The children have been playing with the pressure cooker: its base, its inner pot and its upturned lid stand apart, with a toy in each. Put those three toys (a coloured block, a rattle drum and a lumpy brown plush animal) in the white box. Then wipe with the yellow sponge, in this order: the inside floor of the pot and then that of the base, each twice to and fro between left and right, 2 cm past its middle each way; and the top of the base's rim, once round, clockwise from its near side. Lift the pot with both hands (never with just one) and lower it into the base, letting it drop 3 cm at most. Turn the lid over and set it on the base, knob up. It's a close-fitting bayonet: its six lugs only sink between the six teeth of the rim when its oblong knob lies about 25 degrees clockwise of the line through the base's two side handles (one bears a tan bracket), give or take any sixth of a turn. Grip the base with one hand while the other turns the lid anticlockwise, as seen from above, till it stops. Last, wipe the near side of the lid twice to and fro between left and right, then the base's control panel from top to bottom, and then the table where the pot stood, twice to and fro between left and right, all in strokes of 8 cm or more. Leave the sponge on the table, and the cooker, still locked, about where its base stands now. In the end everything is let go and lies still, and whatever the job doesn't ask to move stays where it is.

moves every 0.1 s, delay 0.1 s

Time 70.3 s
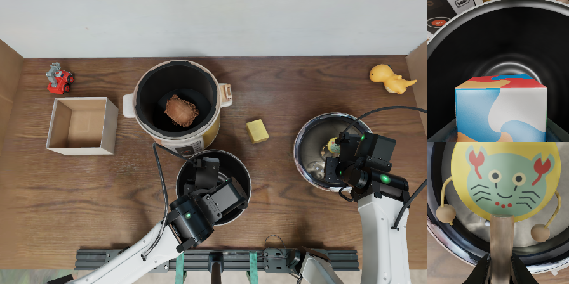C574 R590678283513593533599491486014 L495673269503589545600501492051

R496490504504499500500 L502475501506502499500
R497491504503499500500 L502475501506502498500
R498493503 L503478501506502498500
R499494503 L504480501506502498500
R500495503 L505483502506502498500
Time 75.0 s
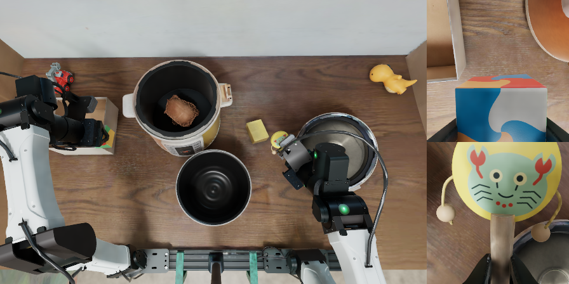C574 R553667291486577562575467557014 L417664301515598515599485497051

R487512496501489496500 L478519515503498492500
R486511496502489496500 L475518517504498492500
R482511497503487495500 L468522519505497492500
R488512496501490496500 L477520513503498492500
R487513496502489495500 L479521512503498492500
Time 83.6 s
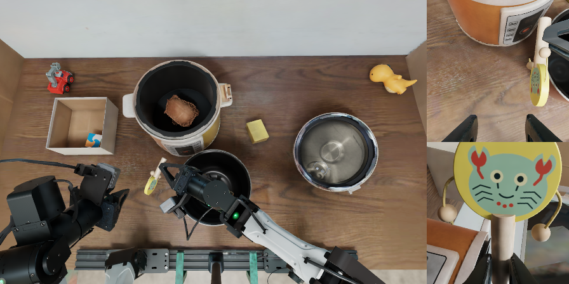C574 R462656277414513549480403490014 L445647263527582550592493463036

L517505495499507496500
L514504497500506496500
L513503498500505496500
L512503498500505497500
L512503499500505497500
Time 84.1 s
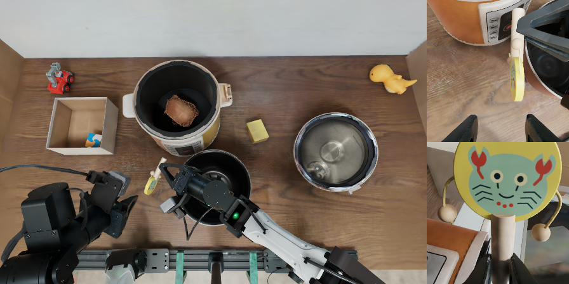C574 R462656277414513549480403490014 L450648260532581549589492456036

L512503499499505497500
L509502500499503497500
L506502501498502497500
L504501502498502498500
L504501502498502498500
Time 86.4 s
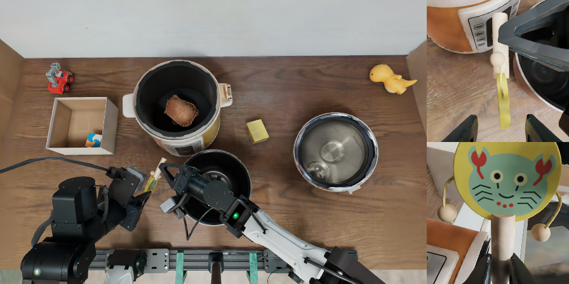C574 R462656277414513549480403490014 L456655264535580549587492451036

L499511504499497502500
L498509503498497502500
L500508502499497501500
L501508502499498500500
L502507501
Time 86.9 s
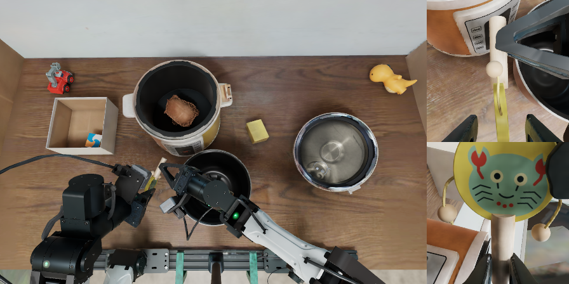C574 R462656277414513549480403490014 L458657265536580549587492451036

L501506500
L499505500
L496505500499497501495
L495505500499498501495
L495505500499498501490
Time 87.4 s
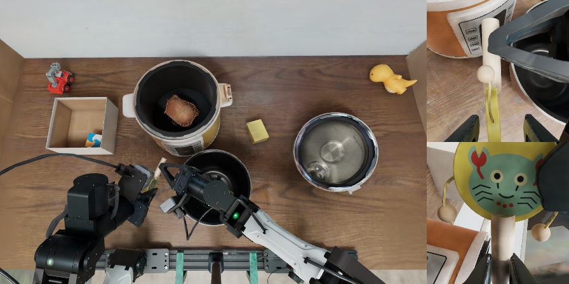C574 R462656277414513549480403490014 L459657265537579548586491450033

L496504500499498501490
L496503500500498501490
L497502501500498501490
L497501501500498501490
L498501500500499501492
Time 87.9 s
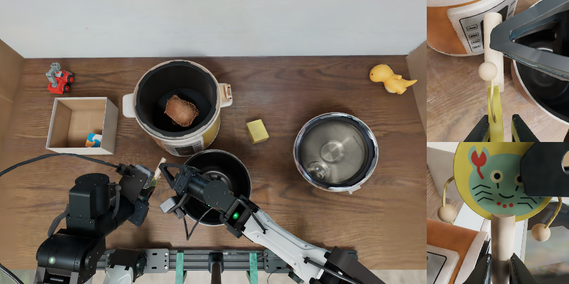C574 R462656277414513549480403490014 L459659265536580548587491451015

L500500500500499500493
L501500499499500499495
L501501499499501499495
L501500499500501500495
L502500499500502500495
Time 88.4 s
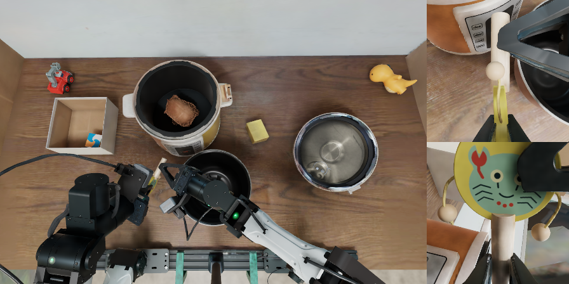C574 R462657277414513549480403490014 L458659266534580549588491453008

L502500499500502500505
L502500499
L502499499
L502500499
L502500499
L502499499
L502500499
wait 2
R500500500500500499522
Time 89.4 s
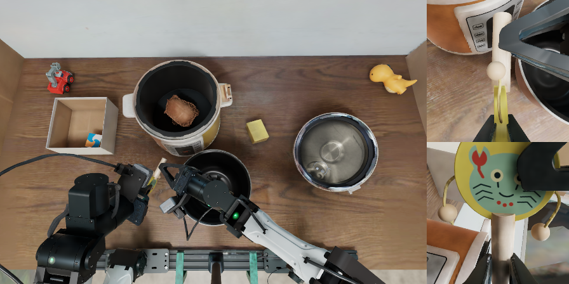C574 R462657277414513549480403490014 L458659266534580549588492453008

R500500500500500499522
R500499500500500500512
L497500501
L496500501500496500500
R500498500 L496500502500496500500
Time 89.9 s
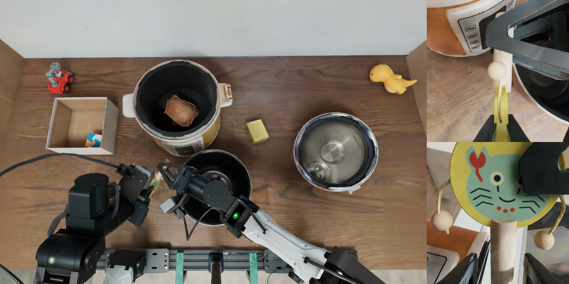C574 R462657277414513549480403490035 L459659265537580548586491449008

R513500495500501499500 L493489500501497501500
R526501490499501499500 L489476499503497502500
R537499486496502501500 L477473504503494503500
R539495486494502504500 L469476512502492505500
R533499496490504505500 L463488519500491507500
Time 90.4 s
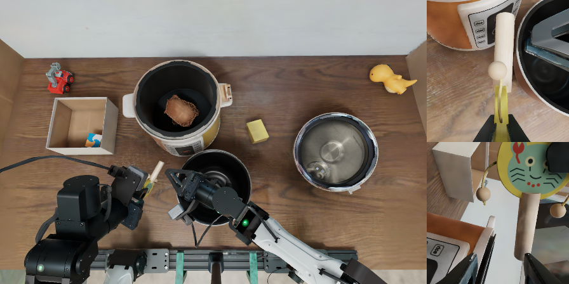C574 R469657273414515549478403493036 L454655264533581548589491455008

R526500503488504506500 L463497523498492508500
R521502507486505507500 L461499525498492509500
R517503505488504506500 L468497520500493509500
R516502506487504506506 L466498520500493509500
R517502508486505507506 L462496523501493509500
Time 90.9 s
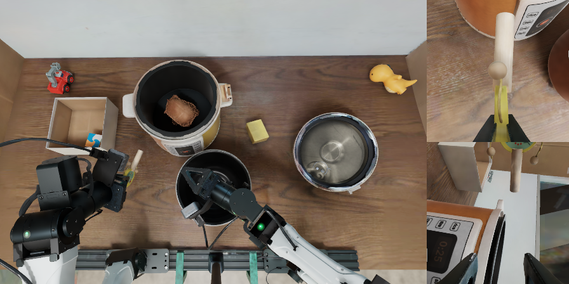C574 R478657274417517552483402506037 L442658271521588543594494466008

R519501511485506508500 L457498527499492509500
R515501507488504507500 L467497521500494507500
R515500507488504507500 L466497520500495507500
R516500508487504508500 L463496522501494508500
R518499511486506509500 L457499526499493508500
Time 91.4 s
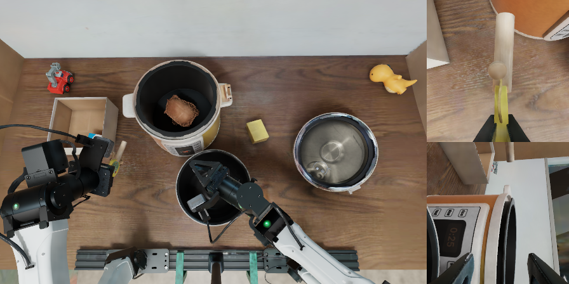C574 R484657279419520556491403521041 L429661279513591540597497475008

R514498508489504508500 L466498519500495507500
R513495508489504508506 L465498519500495507500
R514492510488505509506 L461498521500495508500
R516487513488506511500 L455500525499494509500
R511484510492504510500 L465500518499495507500
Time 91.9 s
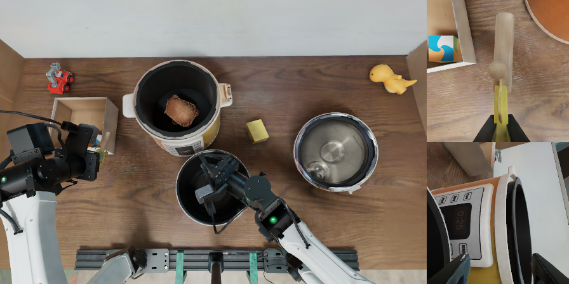C574 R490659283423523559499407536047 L417664287505593536599501483008

R511483510492504511500 L464499518500495508500
R512484511491505511500 L460498521501495508500
R515484514489506511500 L453501524500494509500
R511483511492505510500 L463501517499495507500
R511482511492505511506 L463500517499495507500
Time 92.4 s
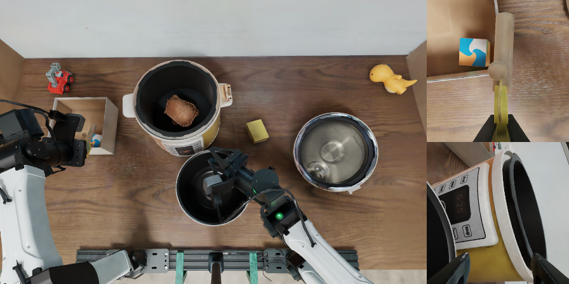C574 R495659287426526562510413549047 L405668294498595532599505489008

R513483511491505511506 L459499519500495508500
R516484514490507511500 L453502522499494509500
R511483511493505510500 L463502516499496508500
R511484511493505510500 L462502516500496508500
R514487512491506510500 L458501518500495509500
